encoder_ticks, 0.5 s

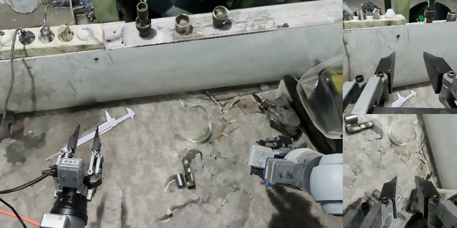R joints -8 26 -78 121 37 -41 20, 364 -174 216, 51 17 -84, 84 -30 45, 23. L joints 26 -24 73 -115 -44 -32 -51, 435 179 325, 94 -27 -21, -27 -96 1, 36. Camera 111 70 1201, 35 -7 -93, -19 -98 0
1962,2348,1160,3430,2472,1579,2279,23,2345,1774,2876,745,1542,1679,1469,36

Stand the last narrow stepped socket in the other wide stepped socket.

2213,2528,874,3389,2563,1575,2328,22,2405,1858,2900,778,1591,1558,1500,37
